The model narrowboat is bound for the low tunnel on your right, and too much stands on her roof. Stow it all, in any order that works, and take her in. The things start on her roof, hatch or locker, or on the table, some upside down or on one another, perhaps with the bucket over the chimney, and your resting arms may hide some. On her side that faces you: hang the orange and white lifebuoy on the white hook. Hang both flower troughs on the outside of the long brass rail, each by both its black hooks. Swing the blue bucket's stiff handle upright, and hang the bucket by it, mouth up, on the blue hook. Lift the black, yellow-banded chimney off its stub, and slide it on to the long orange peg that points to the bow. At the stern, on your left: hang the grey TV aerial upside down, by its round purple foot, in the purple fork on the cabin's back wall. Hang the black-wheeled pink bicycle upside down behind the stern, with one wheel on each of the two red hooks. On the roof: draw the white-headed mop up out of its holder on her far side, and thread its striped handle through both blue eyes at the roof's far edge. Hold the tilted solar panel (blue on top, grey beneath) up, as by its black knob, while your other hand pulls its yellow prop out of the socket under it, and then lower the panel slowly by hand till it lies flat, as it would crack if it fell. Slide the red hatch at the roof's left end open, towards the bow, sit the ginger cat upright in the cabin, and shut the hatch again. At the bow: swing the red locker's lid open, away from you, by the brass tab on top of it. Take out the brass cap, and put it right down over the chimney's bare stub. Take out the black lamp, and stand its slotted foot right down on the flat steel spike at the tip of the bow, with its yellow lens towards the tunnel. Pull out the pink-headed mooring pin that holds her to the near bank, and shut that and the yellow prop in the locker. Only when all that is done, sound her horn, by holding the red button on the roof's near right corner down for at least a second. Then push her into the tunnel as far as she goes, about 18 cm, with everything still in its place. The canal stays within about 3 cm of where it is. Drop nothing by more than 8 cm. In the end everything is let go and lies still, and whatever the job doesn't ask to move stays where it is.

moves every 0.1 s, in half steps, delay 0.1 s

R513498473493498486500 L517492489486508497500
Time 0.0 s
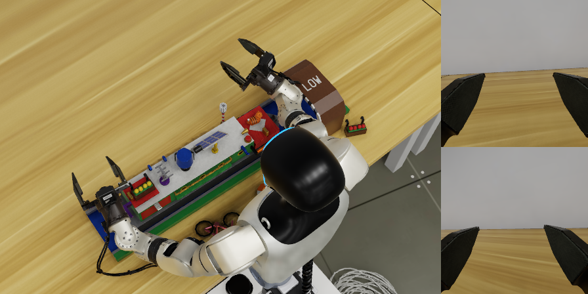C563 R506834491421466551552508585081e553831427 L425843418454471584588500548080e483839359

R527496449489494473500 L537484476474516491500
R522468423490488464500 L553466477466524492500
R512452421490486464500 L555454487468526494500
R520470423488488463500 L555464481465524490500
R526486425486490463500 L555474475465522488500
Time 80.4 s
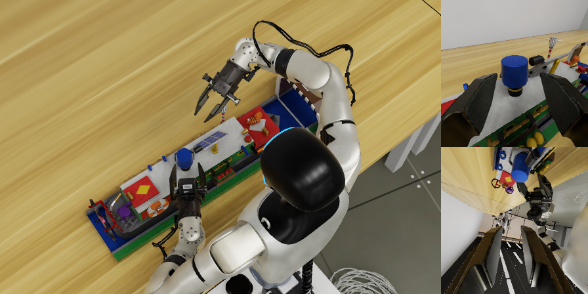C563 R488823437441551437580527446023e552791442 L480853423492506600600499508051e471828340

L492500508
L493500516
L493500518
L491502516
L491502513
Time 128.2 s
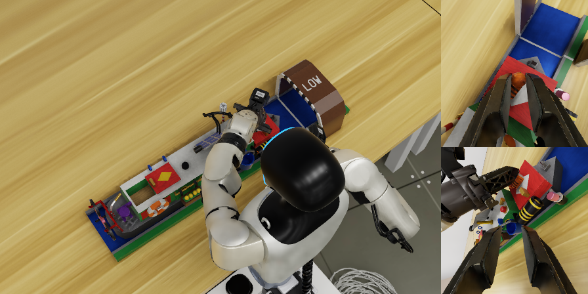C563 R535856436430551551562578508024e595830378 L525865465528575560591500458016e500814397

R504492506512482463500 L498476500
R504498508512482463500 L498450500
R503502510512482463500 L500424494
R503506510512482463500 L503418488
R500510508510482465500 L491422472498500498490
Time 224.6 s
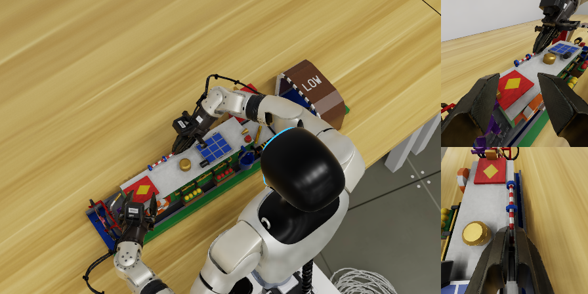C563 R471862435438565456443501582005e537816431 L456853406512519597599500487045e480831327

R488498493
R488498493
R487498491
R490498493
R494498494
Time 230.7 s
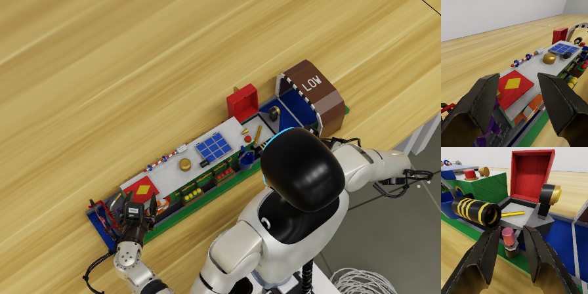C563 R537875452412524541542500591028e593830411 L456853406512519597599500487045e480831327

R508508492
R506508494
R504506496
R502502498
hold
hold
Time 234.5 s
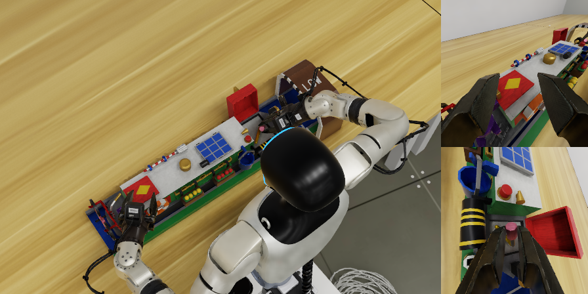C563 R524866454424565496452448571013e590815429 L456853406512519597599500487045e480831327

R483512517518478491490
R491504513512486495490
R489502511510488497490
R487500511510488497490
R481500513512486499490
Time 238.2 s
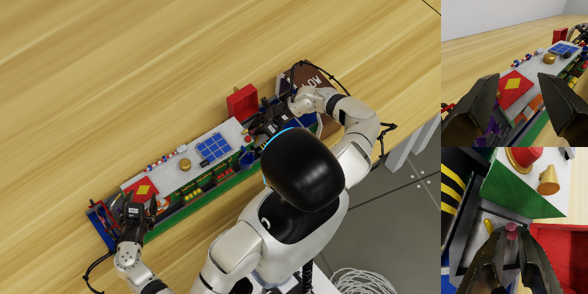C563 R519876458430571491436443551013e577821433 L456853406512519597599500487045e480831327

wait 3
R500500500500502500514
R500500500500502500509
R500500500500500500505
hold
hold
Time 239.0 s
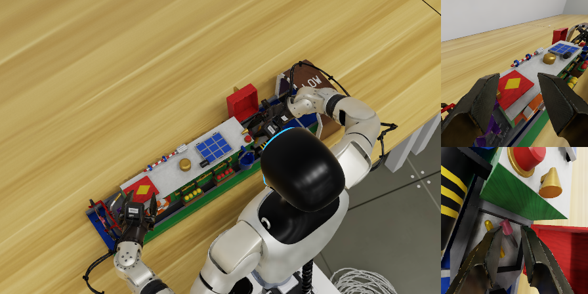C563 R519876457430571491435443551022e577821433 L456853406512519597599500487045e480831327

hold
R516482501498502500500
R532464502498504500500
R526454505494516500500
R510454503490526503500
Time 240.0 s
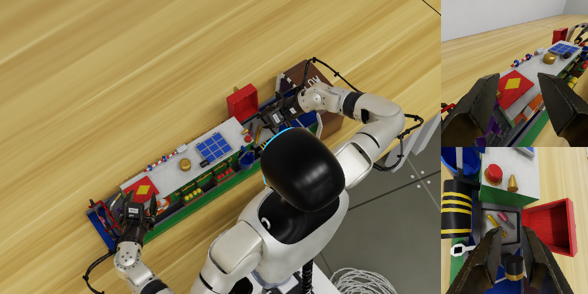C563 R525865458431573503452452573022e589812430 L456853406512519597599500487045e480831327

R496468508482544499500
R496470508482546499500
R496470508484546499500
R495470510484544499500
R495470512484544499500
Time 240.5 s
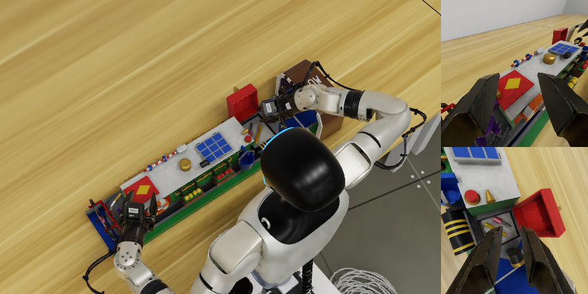C563 R523858460436575517483464592022e590809431 L456853406512519597599500487045e480831327

R497474516484544497500
R495478514482544497500
R493482516482544497500e471524516
R493484518482546497500e463528516
R493484526484546497500
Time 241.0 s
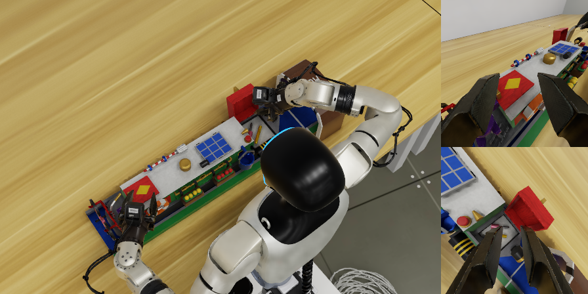C563 R521854462443578526510476597022e585810433 L456853406512519597599500487045e480831327

R494486532484546495500
R490492537482546495500
R488496539482546495500
R488500541482546495500
R486502543484544495500
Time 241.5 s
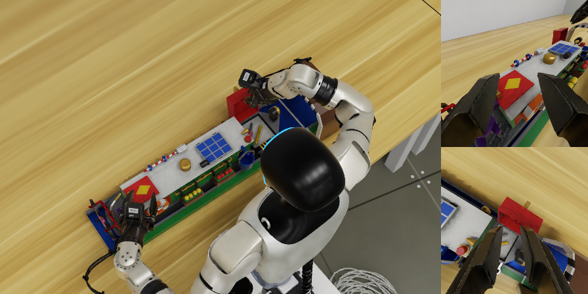C563 R516851468454583532541487590022e572815438 L456853406512519597599500487045e480831327

R484504543484544497500e439486513
R484508543484544497500e444478511
R484514535482540497500
R483518527482536497500
R491520522486534497500
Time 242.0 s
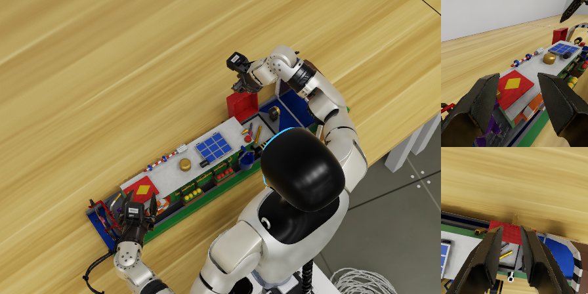C563 R510852477467588533569498572022e557813440 L456853406512519597599500487045e480831327

R495522520490532497500
R497524518494526498500
R495524514496520498500
R497516510498512498500
R494512508
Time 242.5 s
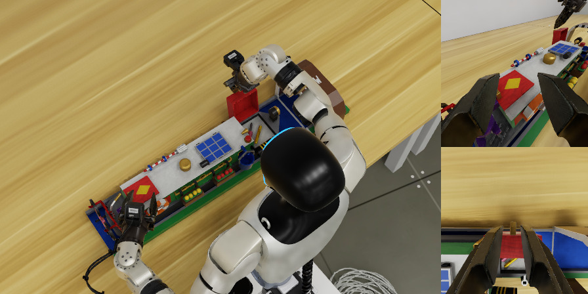C563 R510858480476592532582501558022e550812439 L456853406512519597599500487045e480831327

R496512506
R494512504
R492512504
R494514502
R496516504
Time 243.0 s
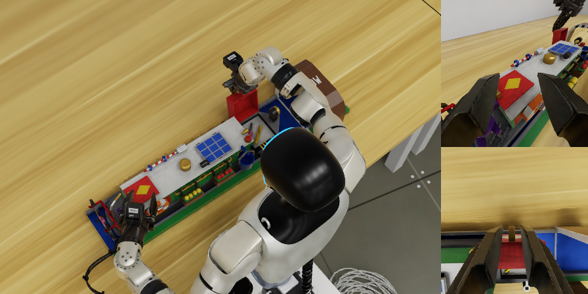C563 R509861481475591533582502557022e549812439 L456853406512519597599500487045e480831327

R498514498
R500510496
R502508494
R504508494
R504508494
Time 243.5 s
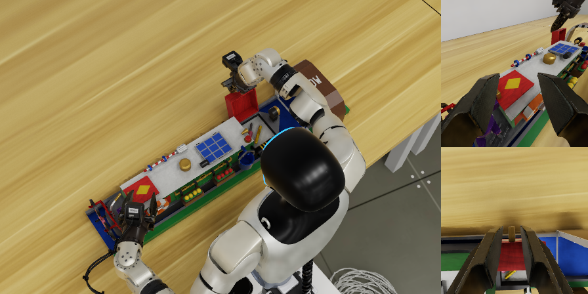C563 R508861482474590534583502556022e548812439 L456853406512519597599500487045e480831327

R504508492
R504506494
R502506494
R502506494
R502506494
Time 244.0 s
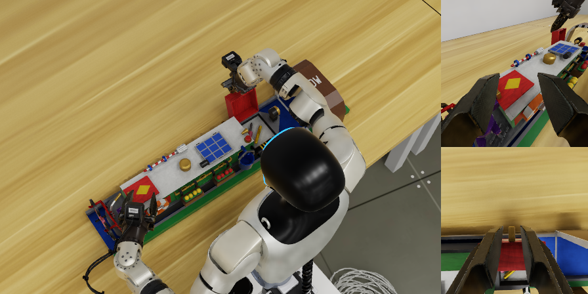C563 R508861482475591534582501557021e548812439 L456853406512519597599500487045e480831327

R502506494
R502506494498500498485
R502506494498500498485
R502506496498500500494
R502506494
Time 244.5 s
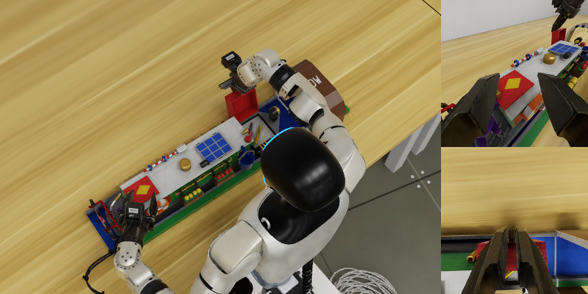C563 R508861482476591535582500557008e548812439 L456853406512519597599500487045e480831327

R502506496
R502506496
R513494481
R522480469498502500500
R528474453498500502500
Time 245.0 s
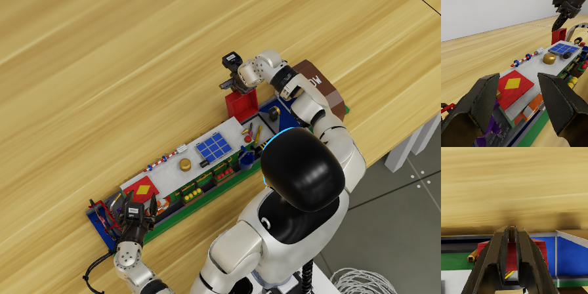C563 R509861481475590536582500557008e550814438 L456853406512519597599500487045e480831327

R531474450
R531480450500498502500
R529484450502498504500
R530488452504500506500e551532481
R528492455504500506500e549532477
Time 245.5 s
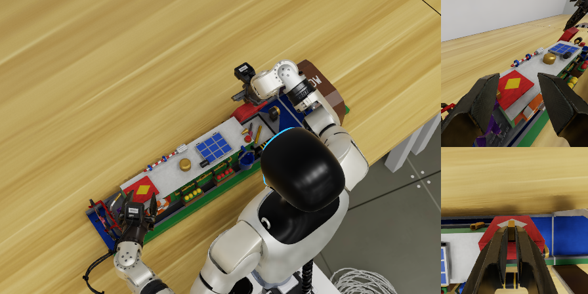C563 R518858469475590535582501558008e559825434 L456853406512519597599500487045e480831327

R524502459506500508500
R511498477504502508500
R502492492504502506500
R494488502502502506500
R494488502500502506500
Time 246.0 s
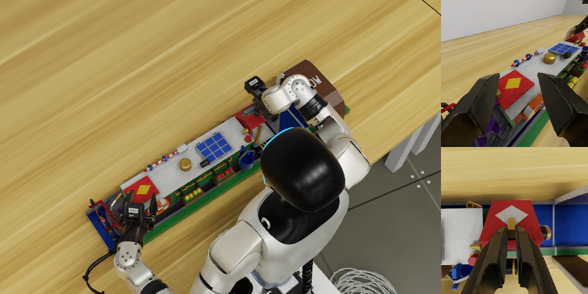C563 R522860463475589537582499558008e565830430 L456853406512519597599500487045e480831327

R494488504500502506500
R494488504502502506500
R496488504
R496488504
R494490504
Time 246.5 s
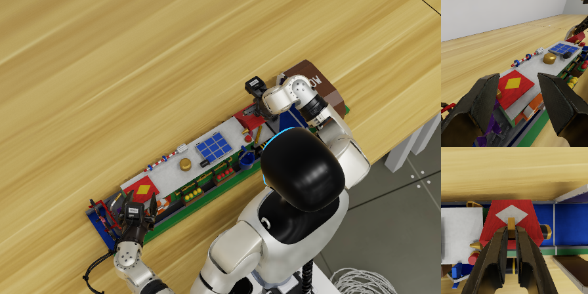C563 R522860463474589537582500558008e566831429 L456853406512519597599500487045e480831327

R494490504
R509498484
R520504465504502506500
R518504467
R513512473502500502500
R511522477
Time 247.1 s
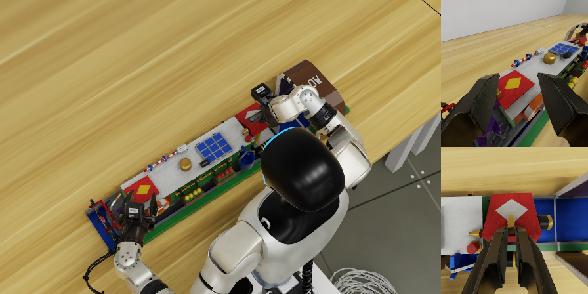C563 R525860459472587540582501557008e572832426 L456853406512519597599500487045e480831327

R513528477e531504482
R509524484e526500491
R509528484498500498500
R509532484
R509536484
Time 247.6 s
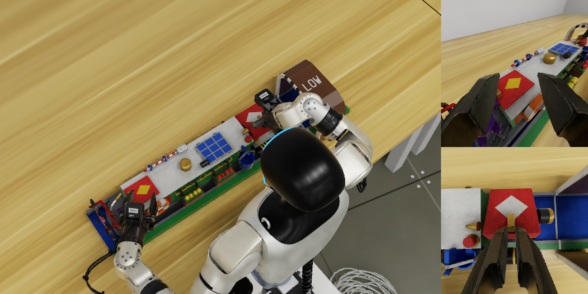C563 R526862457470585542582500557008e576833424 L456853406512519597599500487045e480831327

R511538483494500496500
R511538483494500496500
R511538483494500496500
R509534486494502498500
R507528488496502498500
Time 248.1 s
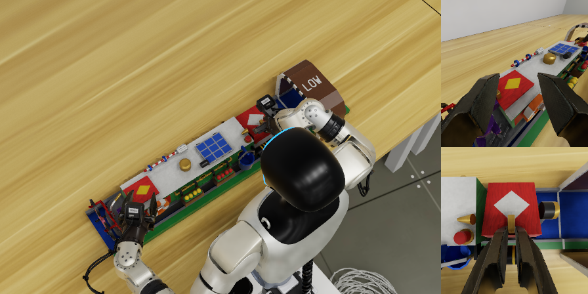C563 R527866455469585542582501558008e577834422 L456853406512519597599500487045e480831327

R505522490
R506518492494502496500
R504518492494502496500
R506518492494502496500
R506518494494502498500
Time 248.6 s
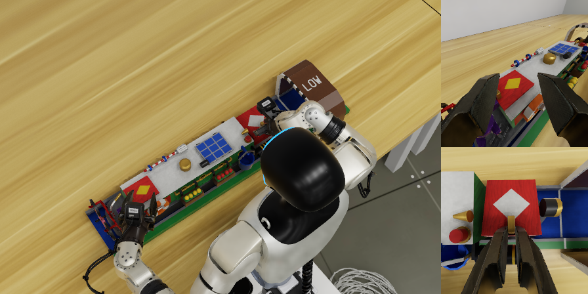C563 R527866455470585543582500558008e577835421 L456853406512519597599500487045e480831327

R506518494494502498500
R506518494494502498500
R504516492494502496500
R504516492494502496500
R506520492496502496500
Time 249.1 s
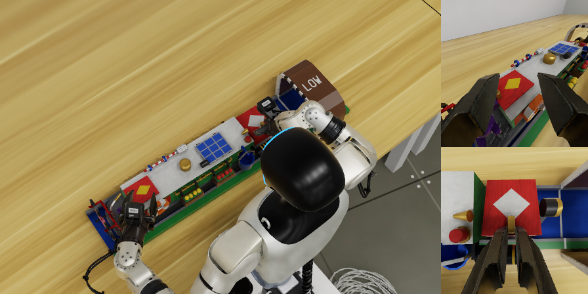C563 R527866455470585542582500558008e578835421 L456853406512519597599500487045e480831327

R506520492
R506522492
R506522492494502498500
R506524492494502498500
R505524490494502498500
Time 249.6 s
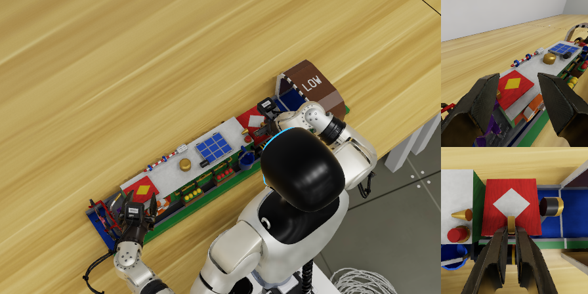C563 R527867454469585542581500558008e578835420 L456853406512519597599500487045e480831327

R506524492494502498500
R504522492494502498500
R504520492496504498500
R504518492496504498500e493510488
R504516494496502498500
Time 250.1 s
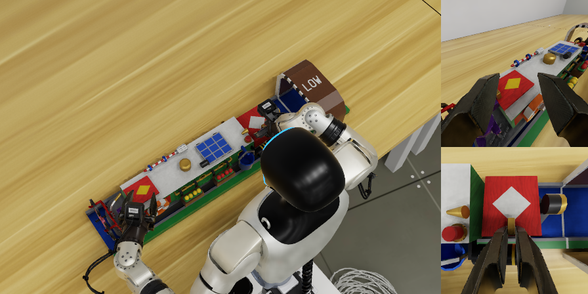C563 R528868454470585542582500558008e578835420 L456853406512519597599500487045e480831327

R504514494
R504514494
R504514494
R502514494494502498500
R504514494494502498500
R504518494
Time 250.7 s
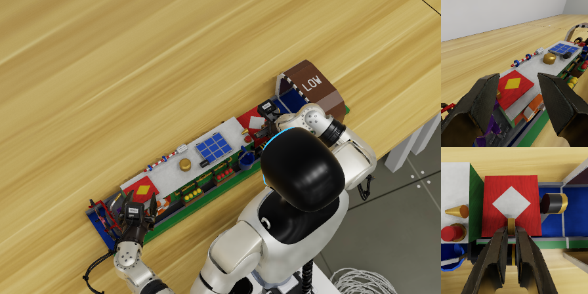C563 R528868454470585542581500558008e578836419 L456853406512519597599500487045e480831327

R504522492
R506526492
R506528492
R504528492
R504526492
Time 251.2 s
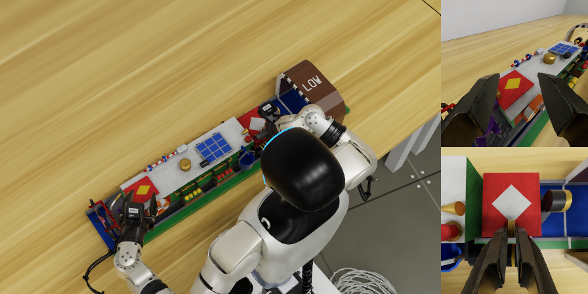C563 R528870453469586542581501558008e578836418 L456853406512519597599500487045e480831327

R504522492
R504522492
R504522492496504498500
R504522492494504498500
R506522492494504498500
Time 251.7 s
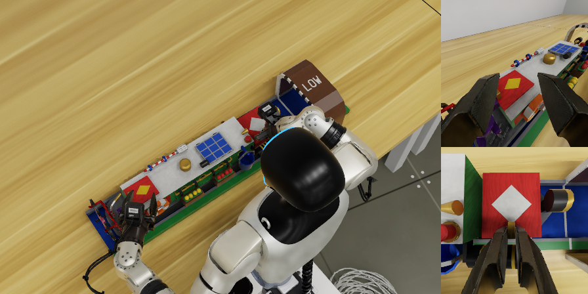C563 R528870454469585543581500558008e578836418 L456853406512519597599500487045e480831327

R505522490494502496500
R505522490494502496500
R505522490494502496500
R504514492496502498504 L498496498493504510460
R500508496498502500500 L496490498483510523460
R500502498500500500500 L496486498476514531470
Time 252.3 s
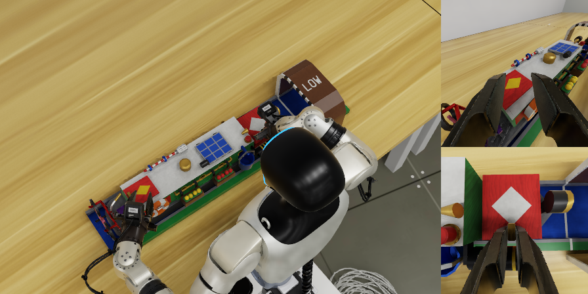C563 R527870454469585543582501558011e578836418 L456852405514524596599505484010e479828327

R500496504502500502500 L494484500474514531490
R502498502500500500509 L486488497474514531500
R504504500498500498509 L480490495476512531500
R508512496498502496505 L470494492476512531500
R512516495498502494500 L463498490473514529500
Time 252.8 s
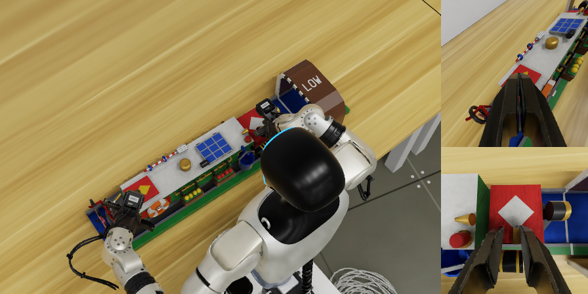C563 R525868455465583544581503559020e577836419 L452849404516545588593524471000e472820327

R514492493498502494500 L453502486472514532500
R516470491496502494500 L445508481472510532500
R509460489496488498500 L443510477472510532500
R505464490498476498500 L443510477472512532500
R503474490500466498500 L445514479472512532500
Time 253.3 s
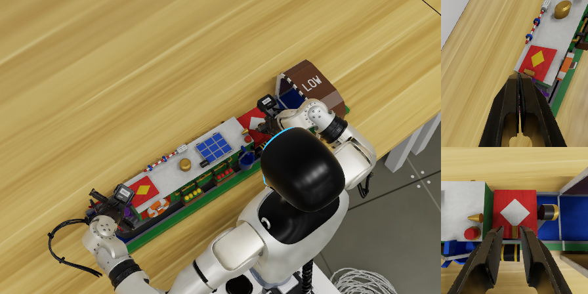C563 R526862454465583543579501562020e578834421 L443848402513562577582537456000e467815331

R499478490498460500500 L449520479472512532500
R495484488498458500480e527458527 L455526480470512532500
R491488486500458498480e525456527 L461530482470512534500
R479496479500458498493 L471536485472512534500
R466504470498460500500 L479538487473512529500
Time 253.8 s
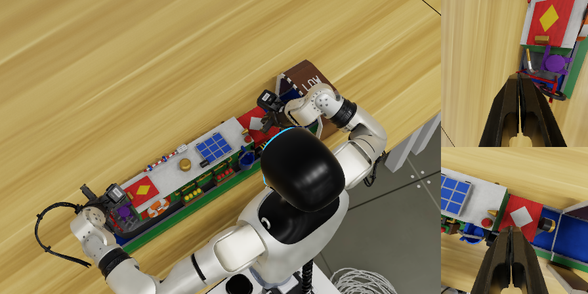C563 R523854451450581529552502585000e582825428 L434854399502580560565544438000e464813336

R481508481500474496500 L486526493483506521500
R487512485500478496500e505478514 L488520497485506519500
R487512485500480496500e509472516 L490518499487506519500
R485510487500482498500 L490516501489506517500
R483512487498486500500 L490512501491504514500
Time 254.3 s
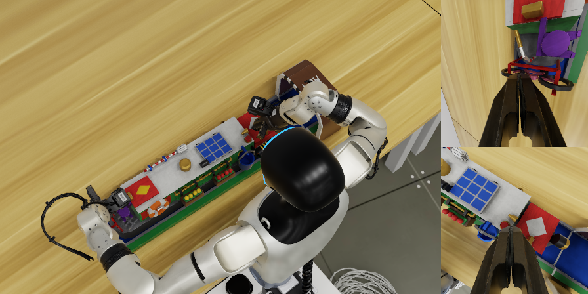C563 R518854447444581518533501595000e581821431 L432859398494587549554544429000e463813338

R492510494500490498500 L490508503493502512500
R498514500500494498500 L492502502496502508500
R500520502e506492502 L492498502
R502524506500498498500e508494500 L492494502
R504522506 L492496502
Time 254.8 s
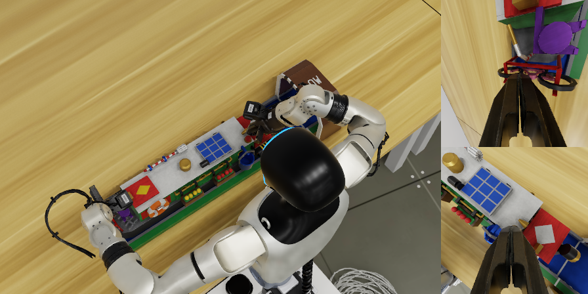C563 R516856445443581513525502597000e581820432 L432861398492588547551544426000e463814339

R504514508 L492496502
R508512508 L492494502
R508510508 L494496500
R508510508 L496498500
R508510508 L498498500
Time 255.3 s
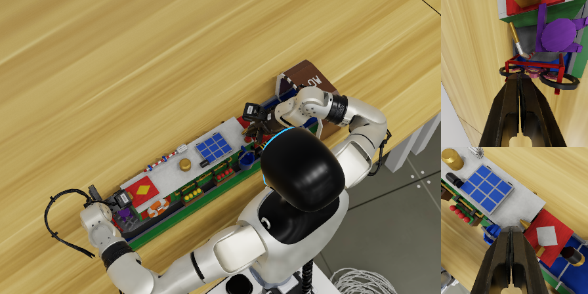C563 R516857445443581513525502597000e581820432 L431861398491588547551544426000e463814339

R506508506
R502504504
hold
hold
hold
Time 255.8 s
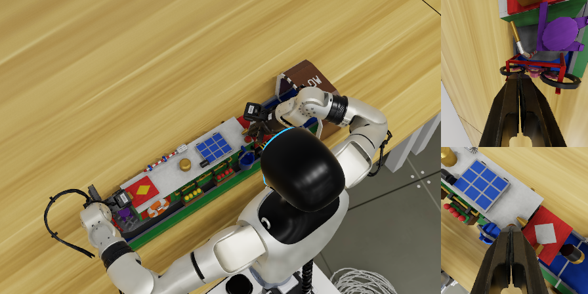C563 R516858446444582514526502596000e583819431 L431861398491588547551545427000e463814339

hold
R523502515
R546504530502500498500
R556504541
R548500540504500502500
R530514529
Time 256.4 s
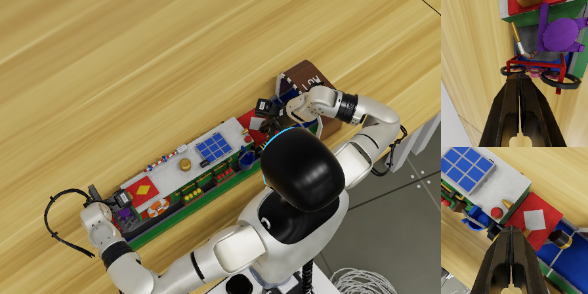C563 R526860451446583514527501596000e588816430 L431860398491588547551545427000e463814339

R511526519
R501522510
R502512504
R500508502
R500512500
